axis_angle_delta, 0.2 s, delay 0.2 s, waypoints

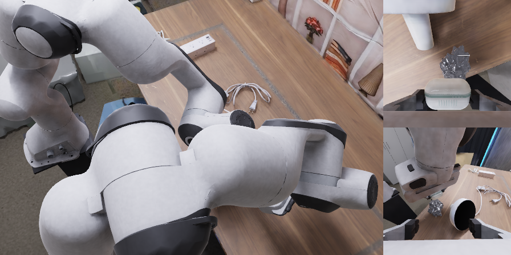R 467 -240 186, -33 63 -70, 88 47 1, 76. L 355 -123 94, -24 11 -97, -44 -90 1, 60. Camera 140 -449 1004, 23 46 -86, 89 -46 0

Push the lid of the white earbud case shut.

right position: 0.5 -0.9 -1.0; rotation: -0.13 0.05 0.99 2.6; gripper: 7.8
left position: -0.1 -1.4 -1.2; rotation: 0.31 0.59 0.75 7.5; gripper: 5.4
